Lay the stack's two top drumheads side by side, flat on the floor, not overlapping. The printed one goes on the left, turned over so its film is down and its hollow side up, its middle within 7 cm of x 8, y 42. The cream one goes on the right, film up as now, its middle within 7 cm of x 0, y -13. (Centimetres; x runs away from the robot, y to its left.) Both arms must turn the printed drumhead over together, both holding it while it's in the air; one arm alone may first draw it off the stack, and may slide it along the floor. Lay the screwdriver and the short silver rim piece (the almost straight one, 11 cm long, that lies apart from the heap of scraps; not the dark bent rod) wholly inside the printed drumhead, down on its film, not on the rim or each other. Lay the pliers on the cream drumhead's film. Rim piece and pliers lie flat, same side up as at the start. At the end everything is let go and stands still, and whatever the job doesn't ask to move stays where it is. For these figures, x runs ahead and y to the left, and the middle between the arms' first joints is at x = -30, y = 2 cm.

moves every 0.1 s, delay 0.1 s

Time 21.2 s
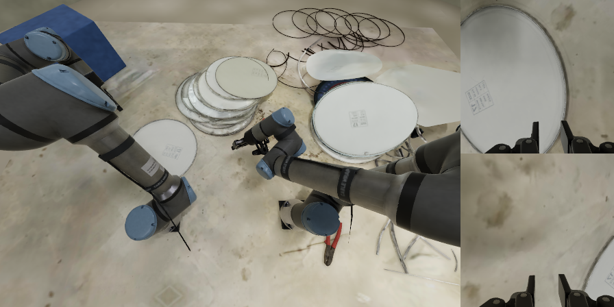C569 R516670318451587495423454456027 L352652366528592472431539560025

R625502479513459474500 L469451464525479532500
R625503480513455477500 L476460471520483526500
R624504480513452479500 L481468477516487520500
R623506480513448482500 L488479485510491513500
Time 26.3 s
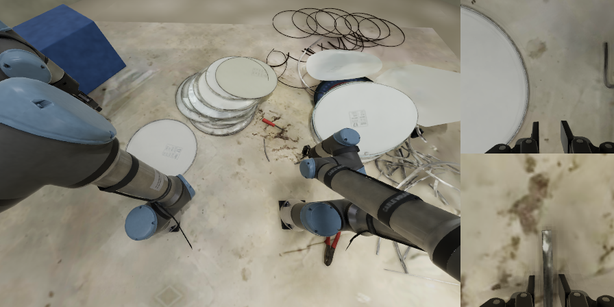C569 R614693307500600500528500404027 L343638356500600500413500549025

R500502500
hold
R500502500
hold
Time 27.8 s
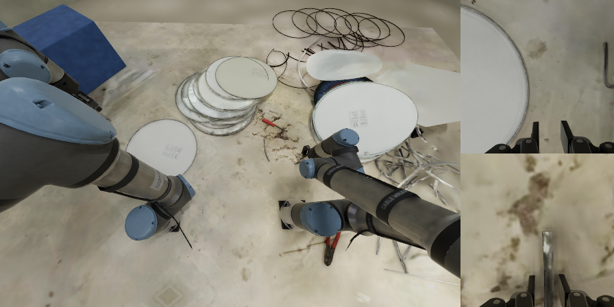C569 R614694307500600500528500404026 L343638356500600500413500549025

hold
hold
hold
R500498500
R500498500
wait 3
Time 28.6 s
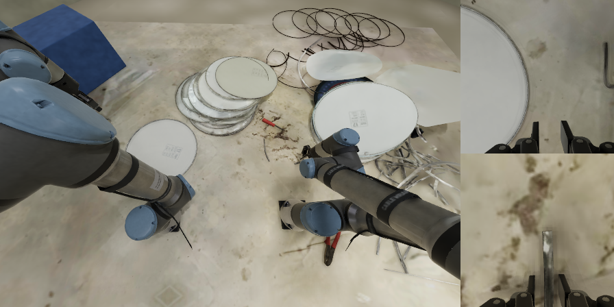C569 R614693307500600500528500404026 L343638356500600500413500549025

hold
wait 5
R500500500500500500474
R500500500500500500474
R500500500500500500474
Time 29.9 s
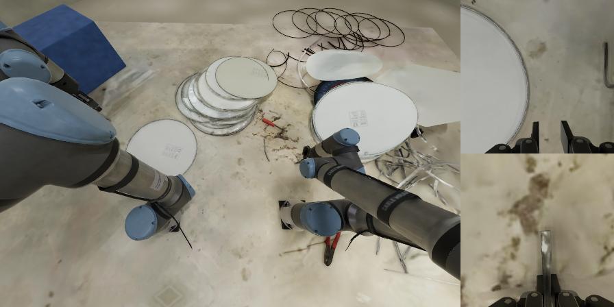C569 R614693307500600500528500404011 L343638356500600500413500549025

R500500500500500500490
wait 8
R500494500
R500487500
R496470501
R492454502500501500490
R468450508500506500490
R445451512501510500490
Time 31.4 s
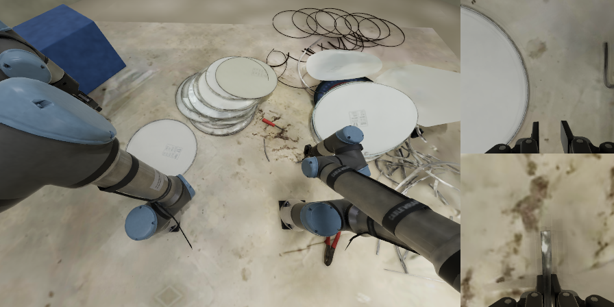C569 R613686308500600500527500404011 L343638356500600500413500549025

R421463517501514500490
R404476520501516500490
R394486522500518500490
R388492523500519500490
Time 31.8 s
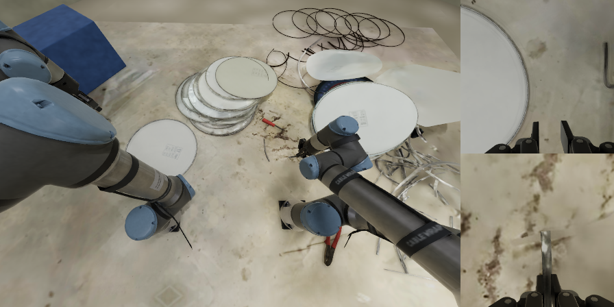C569 R594677313500600500516500401011 L343638356500600500413500549025

R385496524500519500490
R384498524500519500490
R383498524500519500490
R383499524500520500490
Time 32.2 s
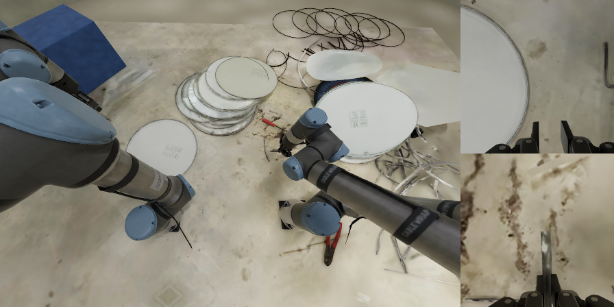C569 R567676319500600500500500400011 L343638356500600500413500549025

R382499524500520500490
R382499524500520500490
R382499524500520500490
R382500524500520500490
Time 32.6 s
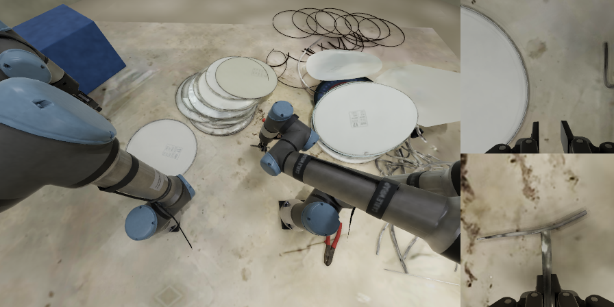C569 R539676326500600500484500401011 L343638356500600500413500549025

R382500524500520500490
R383500524500519500490
R383500524500519500490
R383500524500519500490
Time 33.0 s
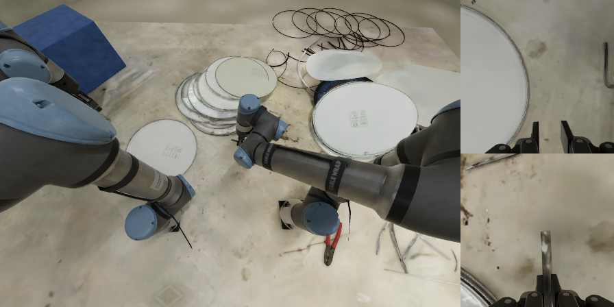C569 R511676333500600500468500405011 L343638356500600500413500549025

R383500524500520500490
R383500524500520500490
R383500524500520500490
R384500524500520500490
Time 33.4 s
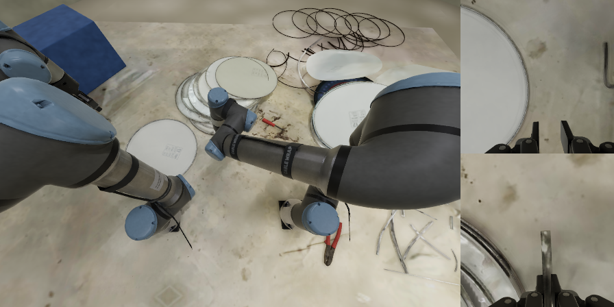C569 R484676339500600500453500412011 L343638356500600500413500549025

R384500524500520500490
R384500524500520500490
R385501524500519500490
R385502524500519500490
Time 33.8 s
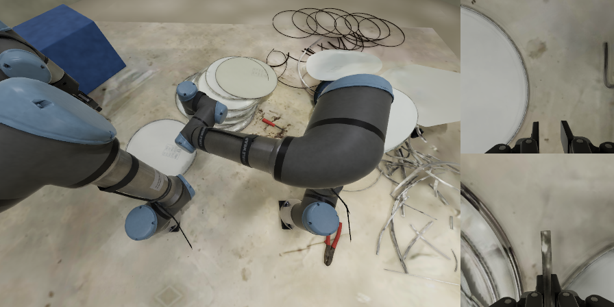C569 R456675346500600500439500421011 L343638356500600500413500549025

R399516521500517500490
R412531518500515500490
R439541512500510500490
R461548507500507500490
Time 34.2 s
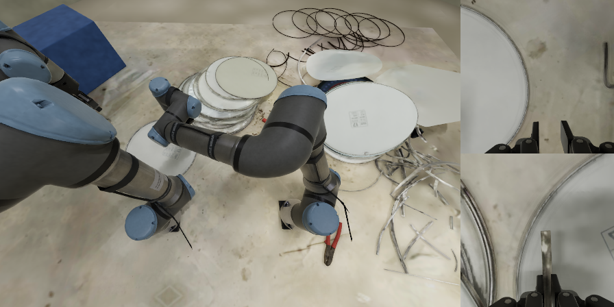C569 R433680352500600500428500430011 L343638356500600500413500549025

R479543503500504500490
R489536501
R495525500500501500520
R497516500500500500520
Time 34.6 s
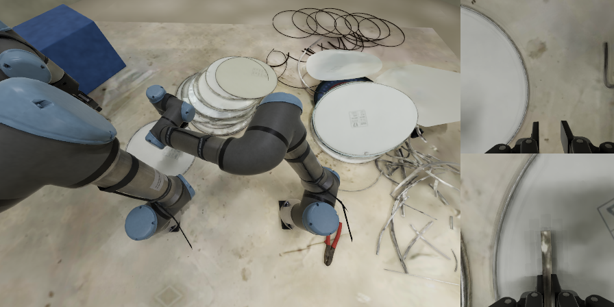C569 R428689353500600500426500433011 L343638356500600500413500549025

R499510499500500500520
R500506499500500500520
R500504499500500500517
R500503499
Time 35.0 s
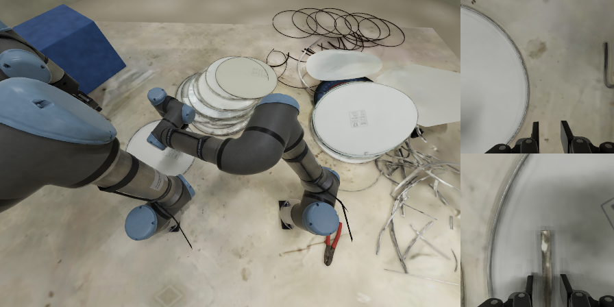C569 R427691353500600500426500433031 L343638356500600500413500549025

R500502499
hold
hold
hold
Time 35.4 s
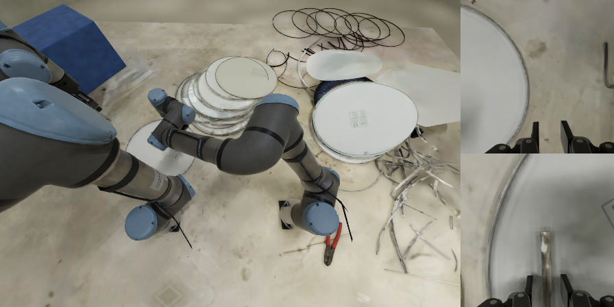C569 R427692353500600500426500433031 L343638356500600500413500549025

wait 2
R500493500
R500486500
R501467500
R500447501
R513430504501499501500
R526420507
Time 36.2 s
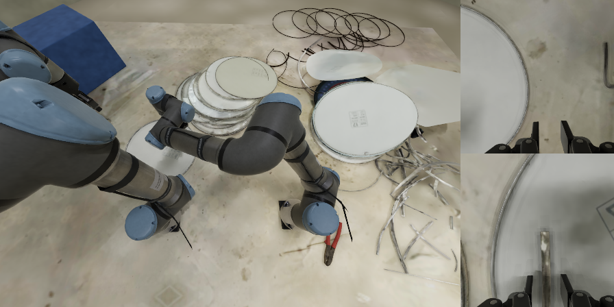C569 R428685353501600500426500433031 L343638356500600500413500549025

R552432513501497501500
R575448517500496500500
R594469521500495500505
R606485523500494500505
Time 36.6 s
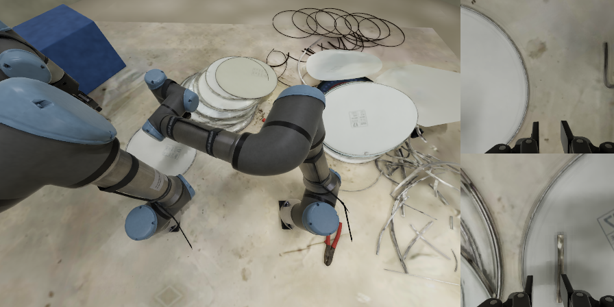C569 R441670355500600500428500431031 L343638356500600500413500549025

R613495524500494500507
R616501525500493500507
R618504525500493500506
R618505525500493501500
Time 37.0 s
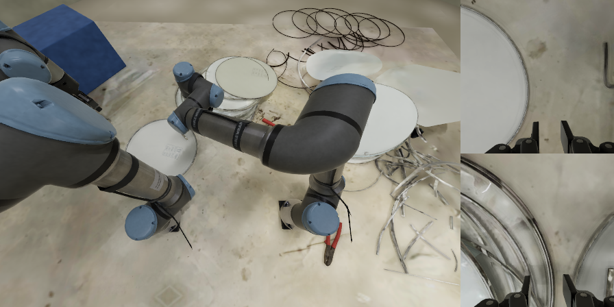C569 R468669361501600500432500427036 L343638356500600500413500549025

R618506525500494501505
R618506524500494501500
R618506524500494500505
R618506524501494500500
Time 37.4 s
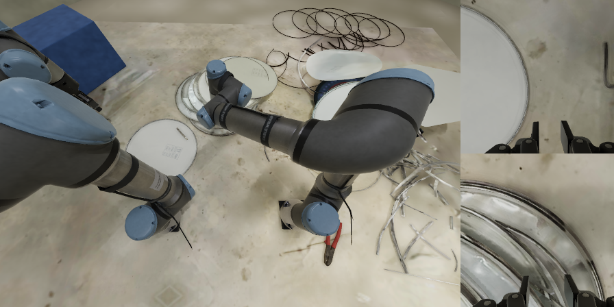C569 R496671366500600500436500424040 L343638356500600500413500549025

R618506525501494500505
R618506525501493500500
R618506525500493500505
R618506525500493500500
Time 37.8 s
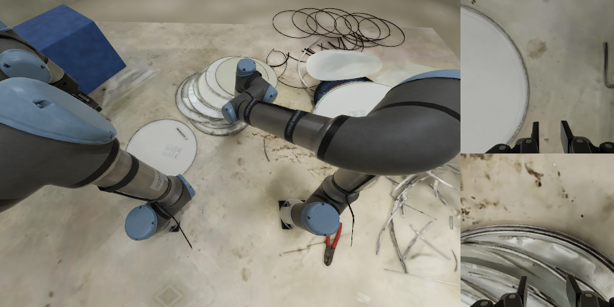C569 R524673372500600500440500420044 L343638356500600500413500549025

R608506522500494500500
R599505520500495501500
R578504516501496501500
R560502512501497501500
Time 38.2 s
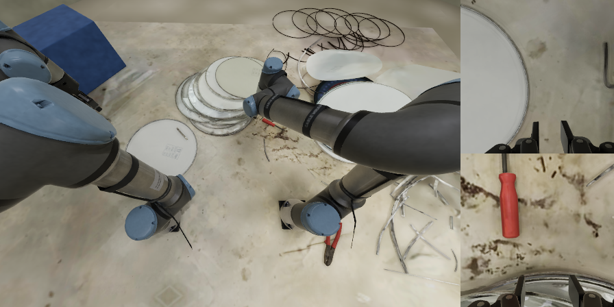C569 R550675377500600500444500417047 L343638356500600500413500549025

R539501508
R523499505
R512499503
R506498502
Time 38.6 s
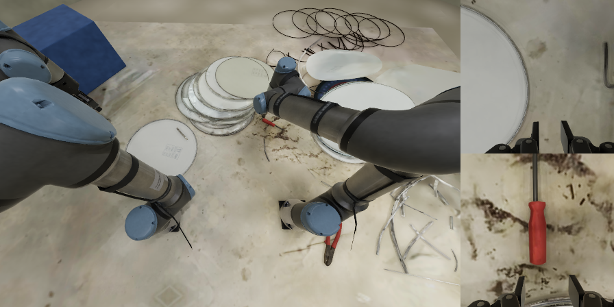C569 R559675378500600500445500416047 L343638356500600500413500549025

R503498501
R501498501
hold
hold
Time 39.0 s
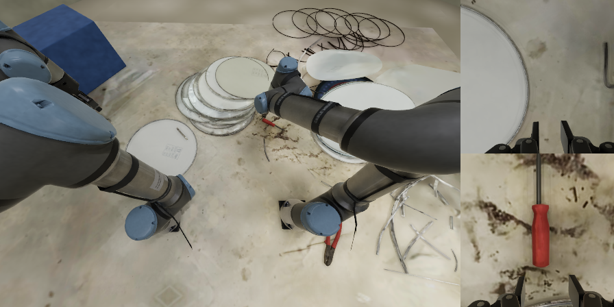C569 R559675379500600501445500416047 L343638356500600500413500549025

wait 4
R505504498
R510508495
R522521490
R533533486
R529542487
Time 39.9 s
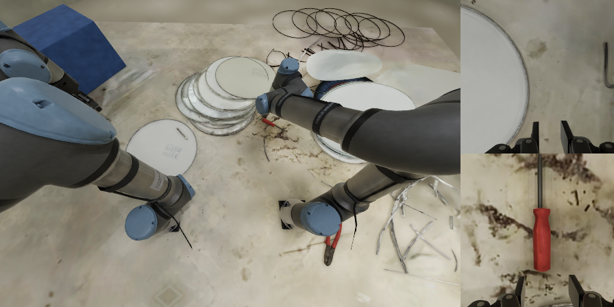C569 R562677377500600501445501416047 L343638356500600500413500549025

R523549490
R514545493
R508540495
R505529497499500499488
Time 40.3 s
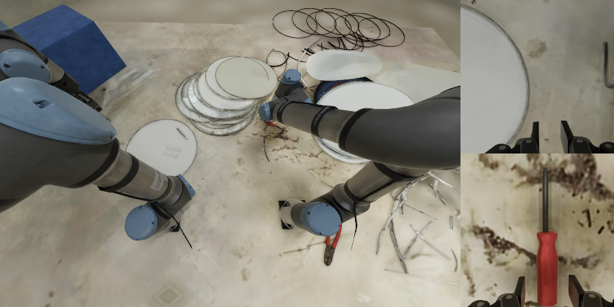C569 R568688375500600501445501416047 L343638356500600500413500549025

R503521498499500499488
R502513498499500499460
R501507499499500500460
R501504499499500500460
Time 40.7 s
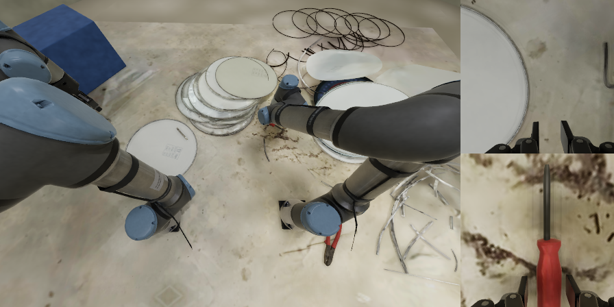C569 R568692375500600501445501416035 L343638356500600500413500549025

R501503499499500500465
R501502499499500500474
R501502499500500500476
R501502499500500500476
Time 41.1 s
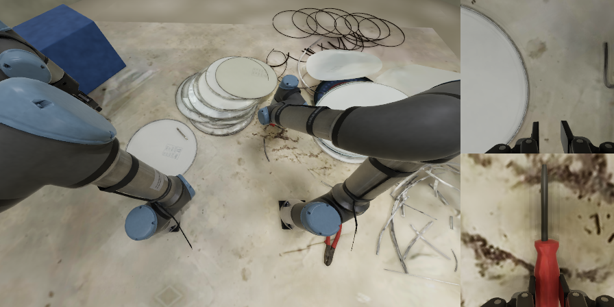C569 R568692375500600500445500416025 L343638356500600500413500549025

R501502499500500500476
R501502499
R501502499
R501502498
R501496498
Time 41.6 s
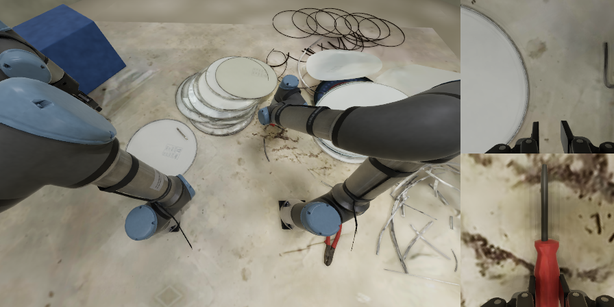C569 R568692375499600501445500416025 L343638356500600500413500549025

R501489498
R499470498
R498451499
R479438496500501500490
R461432492
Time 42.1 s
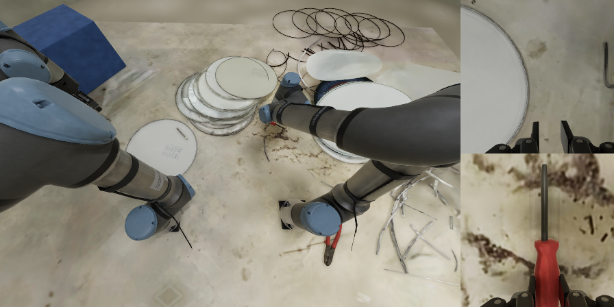C569 R568685374500600500445500416025 L343638356500600500413500549025

R435445486500503500490
R414461480500504500490
R399476477500505500490
R390486474500505500490
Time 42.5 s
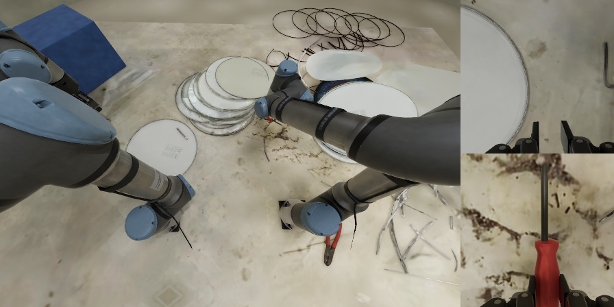C569 R552673371500600500443500418025 L343638356500600500413500549025

R386492473500505500490
R384495472500505500490
R383498472500506500490
R382498471500506500490
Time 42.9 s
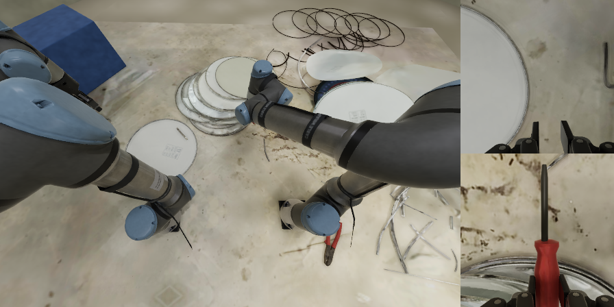C569 R525671366500600500440500420025 L343638356500600500413500549025

R382498471500506500490
R382499471500506499490
R382499471500505499490
R382499471500505499490
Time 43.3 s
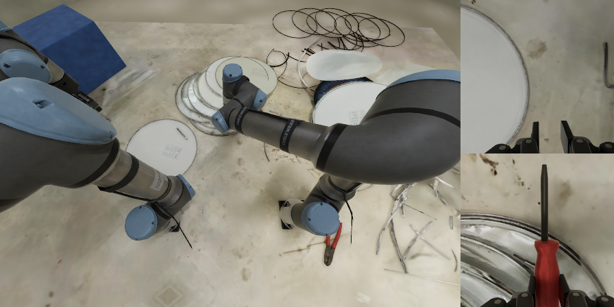C569 R496671360500600500436500423025 L343638356500600500413500549025

R382499471500505500490
R382499471500505500490
R383499471500506500490
R383499471500506500490
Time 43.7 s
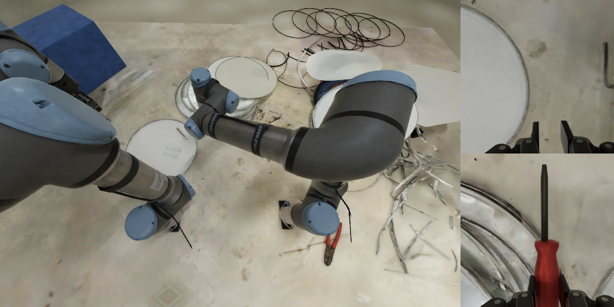C569 R468670354500600500432500426025 L343638356500600500413500549025

R383499471500506500490
R382499470500506500490
R385504471500505500490
R387509471500505500490
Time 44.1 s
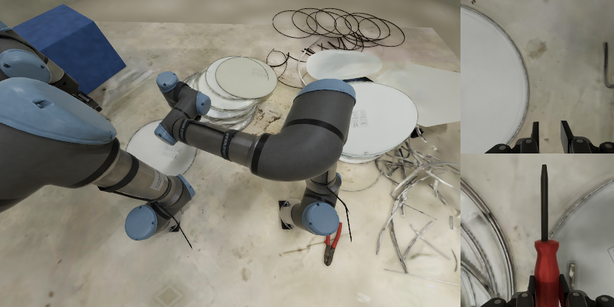C569 R440670348500600500429500430025 L343638356500600500413500549025

R409529476500504500490
R430548481500503500490
R455556487
R474559492
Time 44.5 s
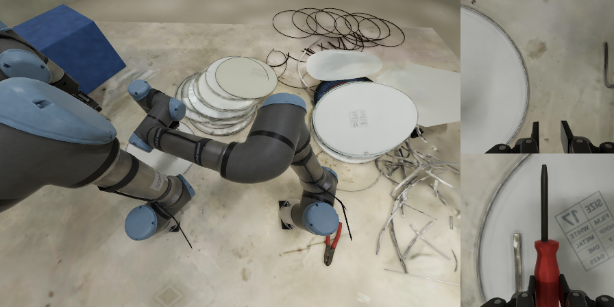C569 R419678343500600500427500432025 L343638356500600500413500549025

R486549496
R493539498
R497527499500500500522
R499518499500500500522
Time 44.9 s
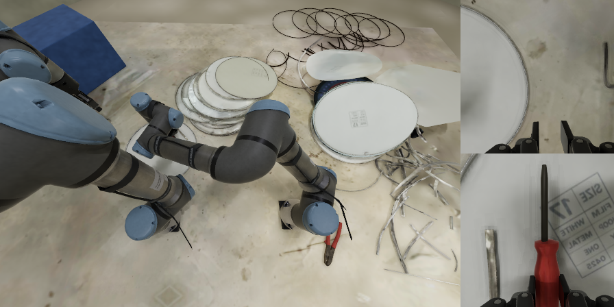C569 R416689342500600500426500432025 L343638356500600500413500549025

R499511499500500500522
R500506499500500500522
R500504499500500500521
R500502499
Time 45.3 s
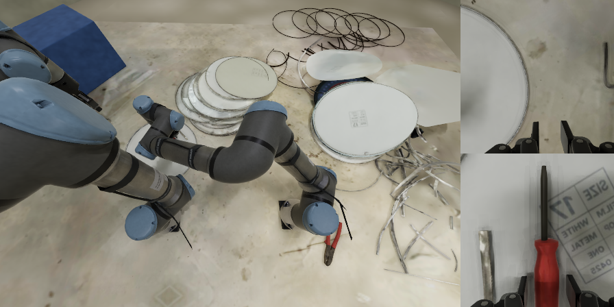C569 R415691342500600500426500432047 L343638356500600500413500549025

R500502499
hold
hold
hold
hold
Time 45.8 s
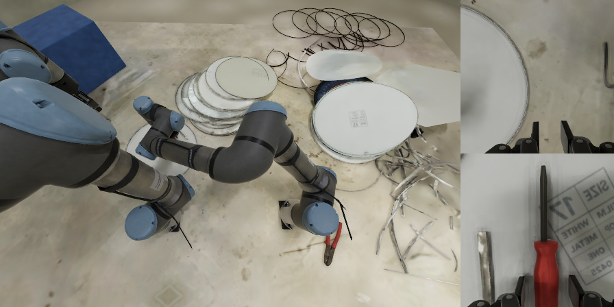C569 R415692342500600500426500432047 L343638356500600500413500549025

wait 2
R500493500
R500487500
R500469500
R499450500
R506430504501497500500
R513417507502494500500
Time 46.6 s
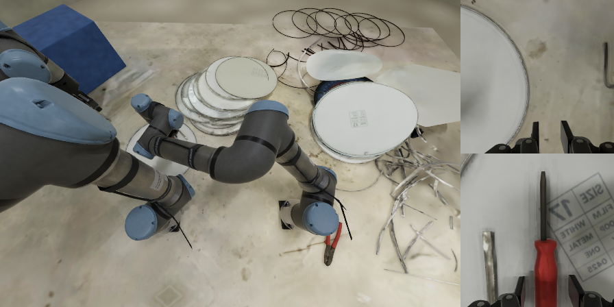C569 R416685342501600500426500432047 L343638356500600500413500549025

R533418518504486501500
R551423527506478501500
R571440537508470501500
R587456543510464501500
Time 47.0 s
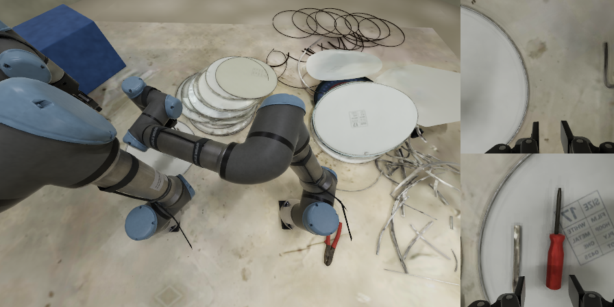C569 R424666346500600503436502423047 L343638356500600500413500549025

R596469548511460501500
R601476550511458501500
R604480551512457501500
R605482551512456501500
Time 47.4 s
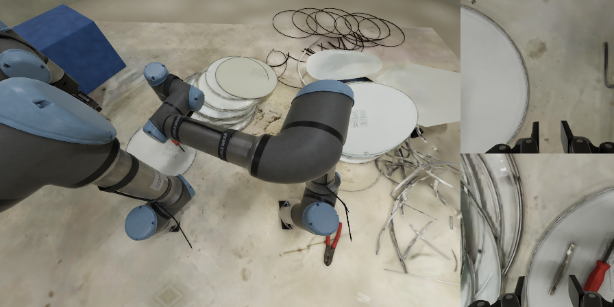C569 R447659357497599511464509407047 L343638356500600500413500549025

R606483551512456501500
R606483551512455501500
R606484551512456501495
R606485551512457502495
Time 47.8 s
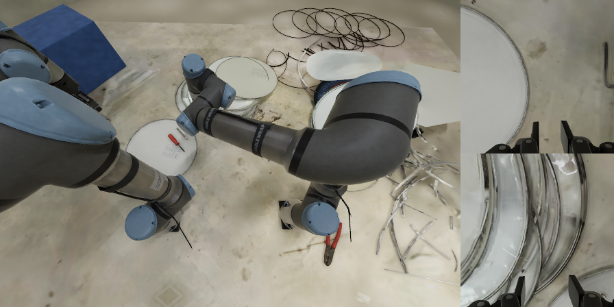C569 R472656369491598518500518402047 L343638356500600500413500549025

R606488551513459503495
R606490551514461503490
R606494552516464505500
R606496552517466506500
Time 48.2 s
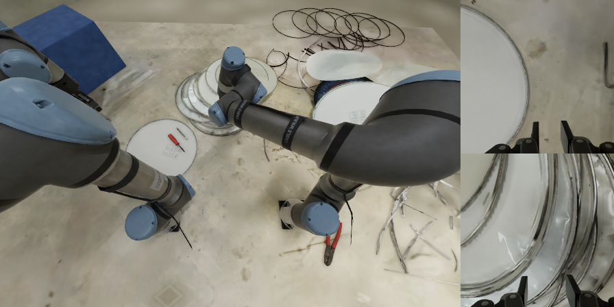C569 R497654381481595524532529410042 L343638356500600500413500549025

R606500551518469507500
R605502551518471508500
R605506551519474510500
R605509551520477511500
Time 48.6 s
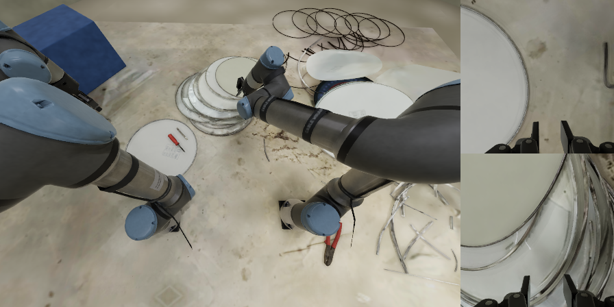C569 R523654393469590530551543426037 L343638356500600500413500549025

R605515551520480513500
R605518550521482515500
R604521550521486517500
R604524549521488518500
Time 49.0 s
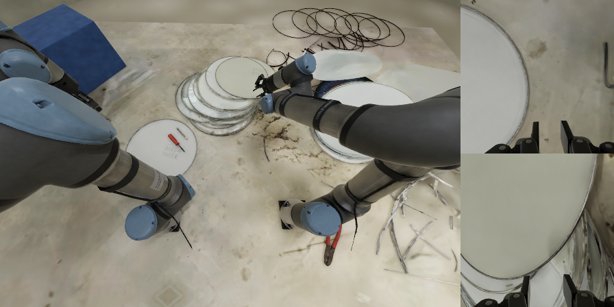C569 R548658405453580538556560443037 L343638356500600500413500549025

R603526549521490520500
R602527549521492521500
R593526544519493519500
R585524540518495518500
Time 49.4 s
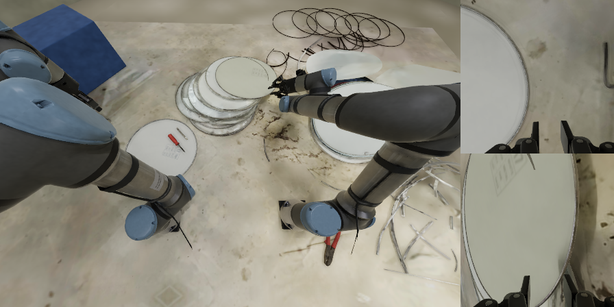C569 R572665416438564546549577459037 L343638356500600500413500549025

R567519531514496514500
R552514523511497511500
R534509515507498507500
R521505509505499504500
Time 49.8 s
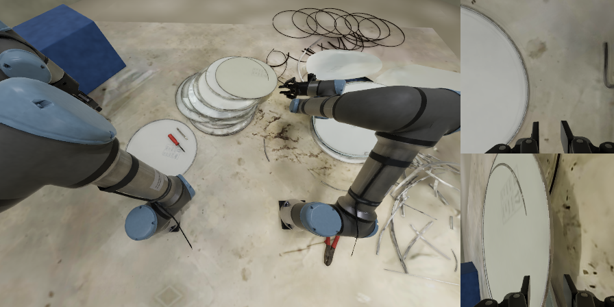C569 R587669423430551550541586470037 L343638356500600500413500549025

R512502505503499502500
R506500503
R503499502
R502499501
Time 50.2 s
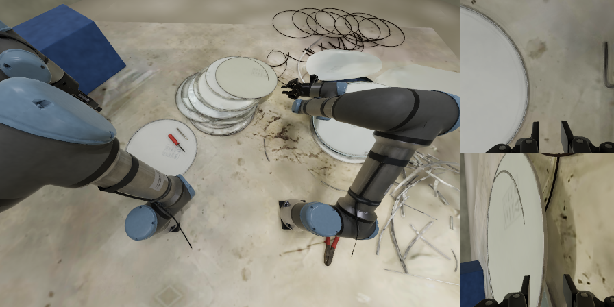C569 R590670424429549550540587472037 L343638356500600500413500549025

R501499501
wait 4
R496502502
R491504505
R479511511
